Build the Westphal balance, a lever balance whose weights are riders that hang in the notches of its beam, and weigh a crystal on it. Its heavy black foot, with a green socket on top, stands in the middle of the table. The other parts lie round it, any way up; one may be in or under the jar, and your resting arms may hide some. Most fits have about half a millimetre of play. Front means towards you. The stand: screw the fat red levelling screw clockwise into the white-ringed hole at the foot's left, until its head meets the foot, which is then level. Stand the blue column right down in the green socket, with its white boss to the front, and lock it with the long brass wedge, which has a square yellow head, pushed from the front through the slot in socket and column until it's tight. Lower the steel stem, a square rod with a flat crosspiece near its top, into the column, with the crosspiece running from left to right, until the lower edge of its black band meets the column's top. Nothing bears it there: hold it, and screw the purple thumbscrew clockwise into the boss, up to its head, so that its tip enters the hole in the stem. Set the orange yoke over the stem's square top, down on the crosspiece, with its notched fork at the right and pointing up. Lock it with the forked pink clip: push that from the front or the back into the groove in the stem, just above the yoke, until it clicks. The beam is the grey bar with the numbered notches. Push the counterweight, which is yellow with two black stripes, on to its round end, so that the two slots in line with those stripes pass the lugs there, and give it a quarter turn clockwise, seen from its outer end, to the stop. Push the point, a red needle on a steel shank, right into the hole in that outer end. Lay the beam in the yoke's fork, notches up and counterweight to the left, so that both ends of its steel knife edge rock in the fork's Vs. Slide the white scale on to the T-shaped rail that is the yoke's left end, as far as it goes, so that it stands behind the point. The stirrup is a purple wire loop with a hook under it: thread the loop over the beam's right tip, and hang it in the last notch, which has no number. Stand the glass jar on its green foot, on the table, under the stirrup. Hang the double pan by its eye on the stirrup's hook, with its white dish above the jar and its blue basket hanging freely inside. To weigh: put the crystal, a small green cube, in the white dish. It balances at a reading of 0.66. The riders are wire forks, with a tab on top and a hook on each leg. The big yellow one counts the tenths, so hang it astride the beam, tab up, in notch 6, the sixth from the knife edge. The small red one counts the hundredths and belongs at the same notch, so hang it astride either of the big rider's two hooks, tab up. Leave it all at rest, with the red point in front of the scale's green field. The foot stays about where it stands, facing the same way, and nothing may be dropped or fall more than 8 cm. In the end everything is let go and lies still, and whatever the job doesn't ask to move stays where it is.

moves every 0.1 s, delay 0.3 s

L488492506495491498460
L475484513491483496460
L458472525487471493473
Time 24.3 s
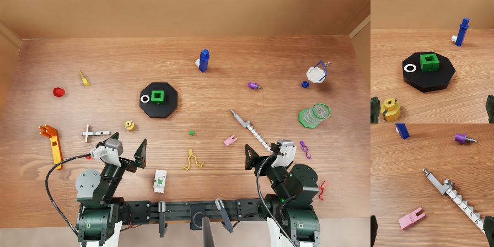C571 R562666287480547586597522510095 L458655292527525593596487475096

L447460534488464493492
L438462542489459494500
L434468546490457495500
L434477548492457497500
L434482549494458499500
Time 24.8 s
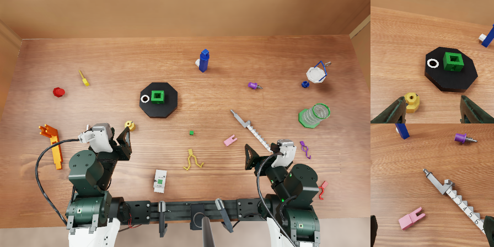C571 R562666287480547586597522510095 L447651299506543590598479504049

L435490548496459501500
L435495548497459502500
L437501546498461505500
L438508545499462507500
L440517540500463509500
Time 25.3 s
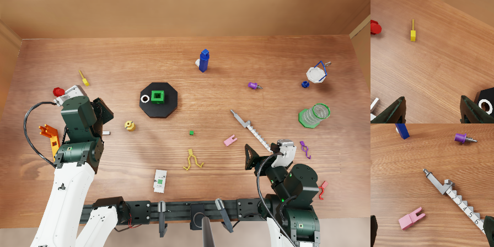C571 R562666287480547586597522510095 L424650320465561572582483554049

L441523537501464510500
L444530531501466512500
L447534527501467513500
L451540521502469515500
L453543516502470516500
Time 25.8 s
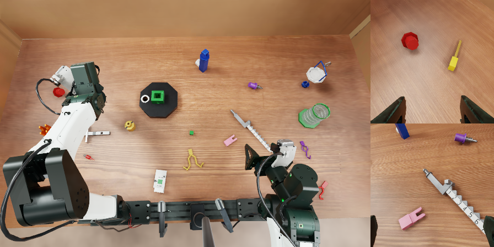C571 R562666287480547586597522510095 L403663338435562544552495585049

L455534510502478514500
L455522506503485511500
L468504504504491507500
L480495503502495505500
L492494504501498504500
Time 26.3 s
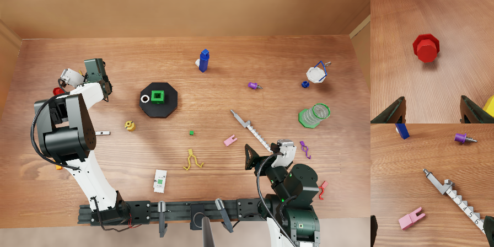C571 R562666287480547586597522510095 L386684346417553517523503597049

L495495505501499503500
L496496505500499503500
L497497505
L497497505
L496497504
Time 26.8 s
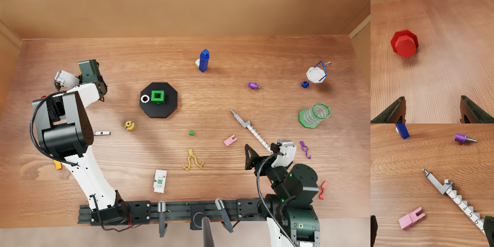C571 R562666287480547586597522510095 L380685345414549514517501599049

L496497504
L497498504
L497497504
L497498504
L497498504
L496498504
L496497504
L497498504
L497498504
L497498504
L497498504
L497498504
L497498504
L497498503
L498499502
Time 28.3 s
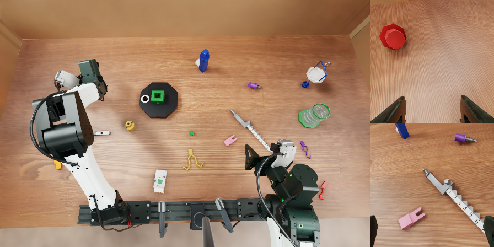C571 R562666287480547586597522510095 L380685346414549514517501599049

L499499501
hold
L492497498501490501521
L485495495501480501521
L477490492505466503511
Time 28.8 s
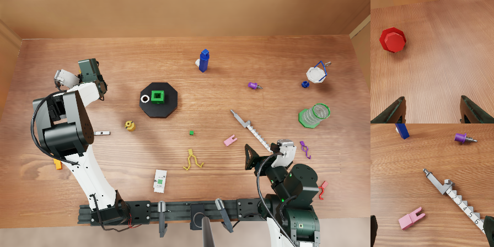C571 R562666287480547586597522510095 L380684346413548513516502599049

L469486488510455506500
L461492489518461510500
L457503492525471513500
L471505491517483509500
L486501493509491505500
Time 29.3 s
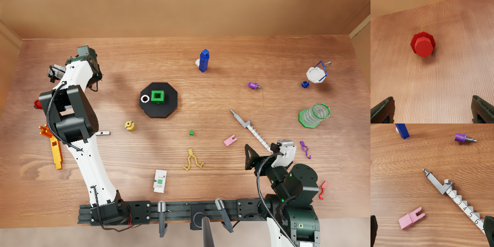C571 R562666287480547586597522510095 L374682342415549478486519597069

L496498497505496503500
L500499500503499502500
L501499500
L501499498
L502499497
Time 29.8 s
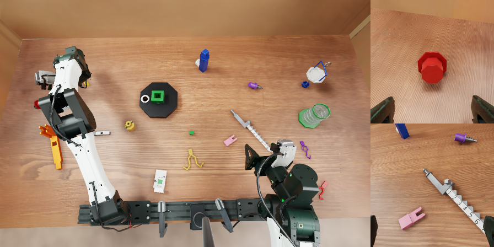C571 R562666287480547586597522510095 L364684340417546469466501594069

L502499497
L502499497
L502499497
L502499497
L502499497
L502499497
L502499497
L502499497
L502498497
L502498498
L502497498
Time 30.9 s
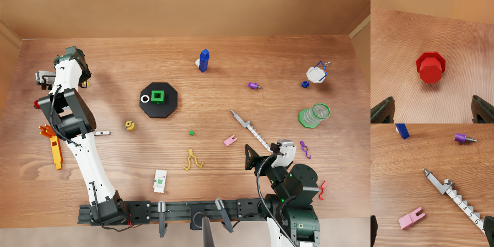C571 R562666287480547586597522510095 L363684340416546470466500594069

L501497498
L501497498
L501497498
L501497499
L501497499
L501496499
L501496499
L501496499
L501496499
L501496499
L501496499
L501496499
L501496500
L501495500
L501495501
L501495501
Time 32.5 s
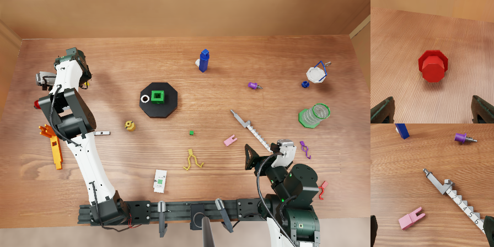C571 R562666287480547586597522510095 L364685339416545469466501594069

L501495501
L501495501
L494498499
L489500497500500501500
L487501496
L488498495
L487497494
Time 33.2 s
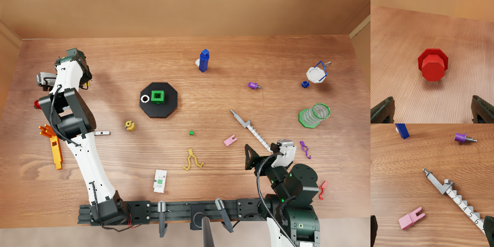C571 R562666287480547586597522510095 L364686339416545470466499594069

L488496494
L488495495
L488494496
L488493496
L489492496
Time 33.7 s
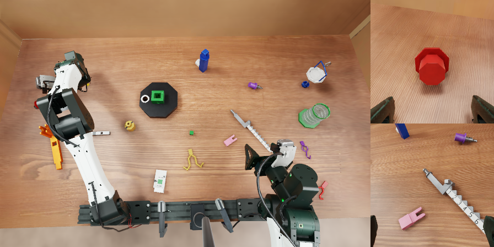C571 R562666287480547586597522510095 L361689338416545470466500594069

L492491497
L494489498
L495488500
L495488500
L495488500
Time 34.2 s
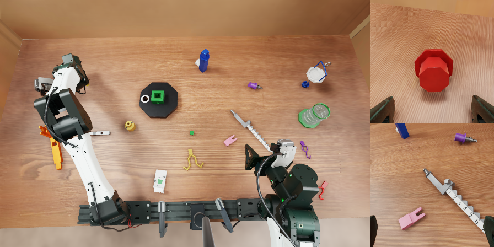C571 R562666287480547586597522510095 L358691337416544469466501594069

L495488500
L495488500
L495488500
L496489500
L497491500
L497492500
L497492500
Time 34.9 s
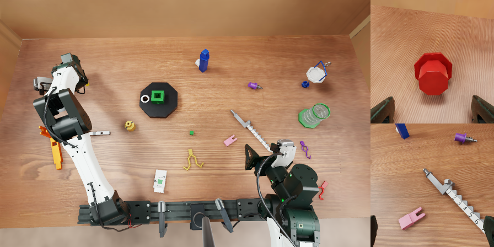C571 R562666287480547586597522510095 L358690337416544469466501594069

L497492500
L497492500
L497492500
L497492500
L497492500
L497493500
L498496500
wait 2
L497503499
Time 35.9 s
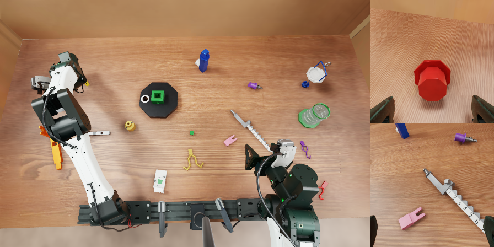C571 R562666287480547586597522510095 L357688337416544469466500594069

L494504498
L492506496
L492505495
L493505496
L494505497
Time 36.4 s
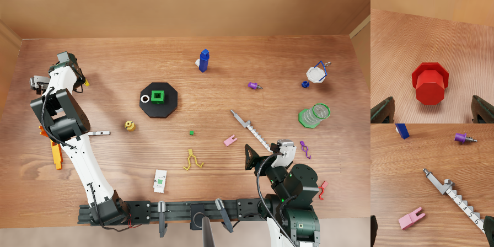C571 R562666287480547586597522510095 L356688337415544470466499594069

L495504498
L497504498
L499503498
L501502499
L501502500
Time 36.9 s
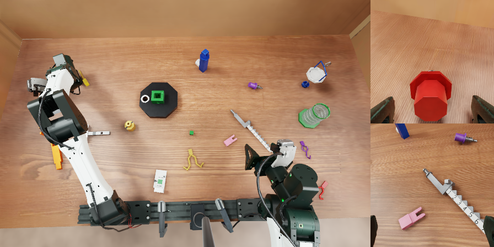C571 R562666287480547586597522510095 L352689336415544469466499594069

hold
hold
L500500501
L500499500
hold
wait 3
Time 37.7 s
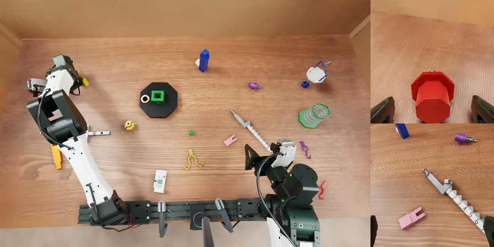C571 R562666287480547586597522510095 L352690335416544469466501594069

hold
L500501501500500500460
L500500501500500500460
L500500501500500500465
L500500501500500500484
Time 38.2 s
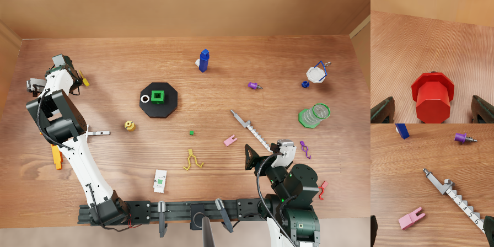C571 R562666287480547586597522510095 L352689335416544469466501594059

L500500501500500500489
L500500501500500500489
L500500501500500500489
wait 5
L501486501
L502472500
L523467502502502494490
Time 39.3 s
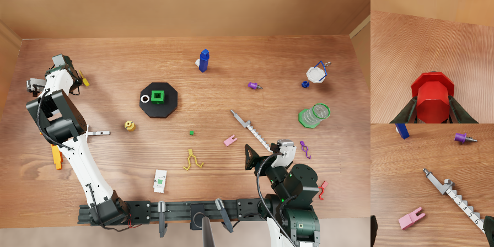C571 R562666287480547586597522510095 L352689335416545470466500594026

L544462506506504489490
L562464510511504484490
L578474513511505481490
L584489510510505478490
L584500505508505476490
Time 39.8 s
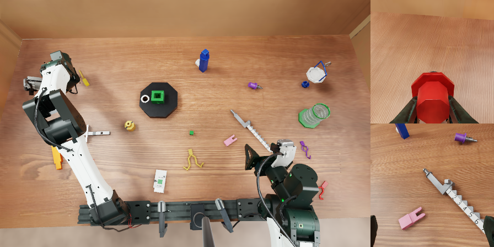C571 R562666287480547586597522510095 L359682333421553469468508594026

L582502502507504474490
L582498501506504474490
L583495501507504474490
L585495501506504473490
L586495500505504473490
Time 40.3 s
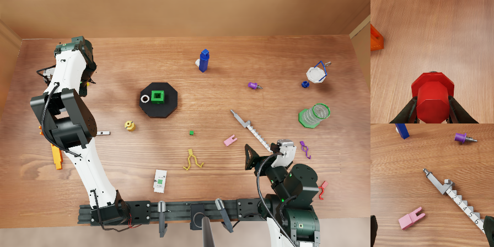C571 R562666287480547586597522510095 L391675338438576481480507598026

L586496499504504472490
L587495500504504472490
L587493500504504472490
L588491501505504472490
L588488502505504472490
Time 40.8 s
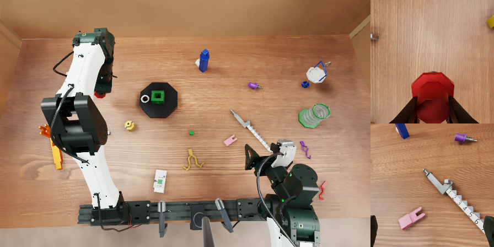C571 R562666287480547586597522510095 L422672340465593491491506599026

L569500502505502477490
L550514501504501483490
L527515497501499489490
L514512490497499494490
L509506493497499496490
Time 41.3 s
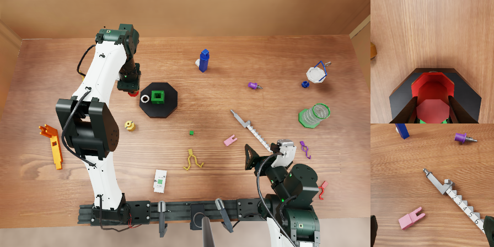C571 R562666287480547586597522510095 L452671342494600499500501600026

L508505494498499497490
L507504495
L506504495
L506504495
L506504495
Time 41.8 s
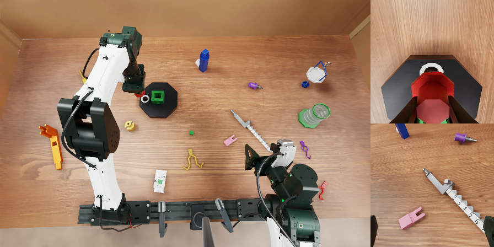C571 R562666287480547586597522510095 L456673341500600499500501600026

L506504495
L505504495
L505503496
L504501499
L502499500
hold
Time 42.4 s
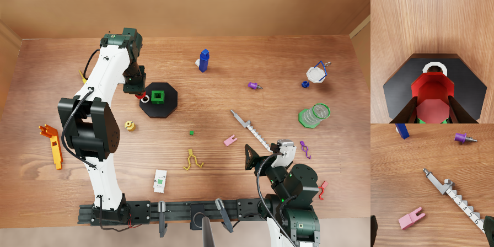C571 R562666287480547586597522510095 L457674340501600498499502600026

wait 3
L502502502502501499490
L503505503502502498490
L503504502501502498490
L503505500
L502507501
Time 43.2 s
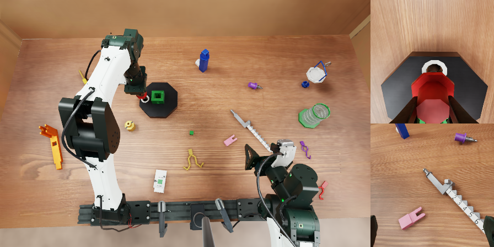C571 R562666287480547586597522510095 L457675341502600499499501600026

L501507500
L501507500
L501509499
L501509498
L501506498
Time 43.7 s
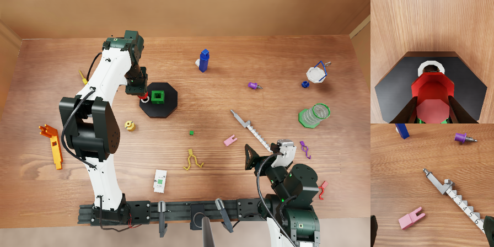C571 R562666287480547586597522510095 L458677341503600500499500600026

L501504499
L501503500
L501503500
L501503500
L501503500
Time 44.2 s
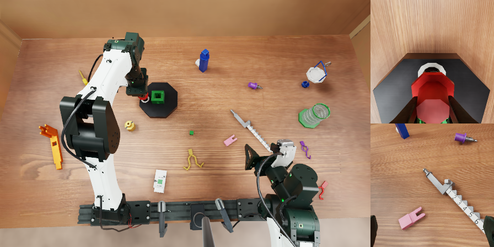C571 R562666287480547586597522510095 L458679341503600500499500600026

L501503500
L500503500
L500503500
L500503500
L500503500
L500503500
L500503500
L500503500
L500503500
L500503500
L500503500
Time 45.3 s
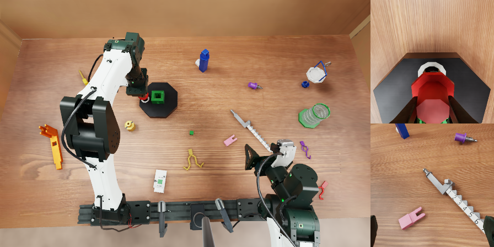C571 R562666287480547586597522510095 L458679341503600500500500600026

L500503500
L500502500
L500502500
L500502500
L500502500
L500502500
L500502500
L500502500
L500503499
L500503499500501499490
L500503499
L500504498
L500504497
L499503497
L499504497
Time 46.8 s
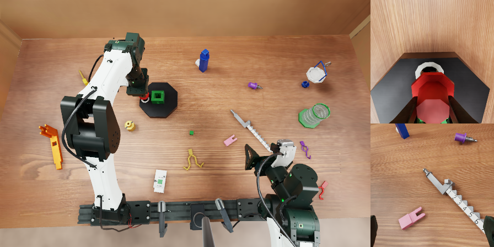C571 R562666287480547586597522510095 L458680342504600501501499600026

L499504497
L499503497
L499503497
L499503497
L499503497
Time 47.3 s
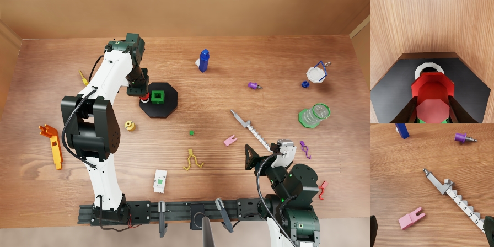C571 R562666287480547586597522510095 L459680342504600501502499600026

L499502497
L499502497
L499502497
L499502497
L499502497
L499502497
L499502497
L499501498
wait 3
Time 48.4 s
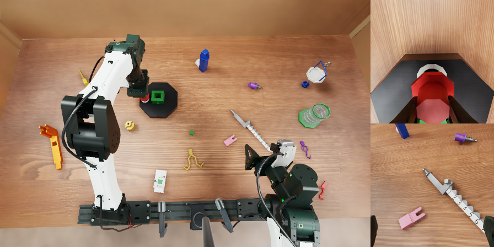C571 R562666287480547586597522510095 L458681341504600500502500600026

L500501500
L499502500
L500503500
L500504499
L500507499
L500510499
L500500500
L500500500
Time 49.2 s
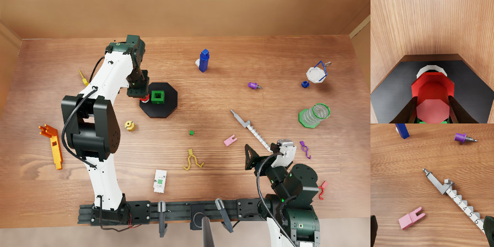C571 R562666287480547586597522510095 L458682341504600500502500600026

hold
hold
L500499500501522501490
L500501500501544501490
L500502500502562501490
L500504500502571501490
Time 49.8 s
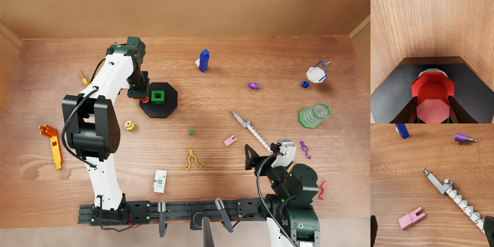C571 R562666287480547586597522510095 L458683341504600500503500600026

L500505500502575502490
L500505501502577502490
L500506501502578502490
L501505501502579501490
L500505501502579501490
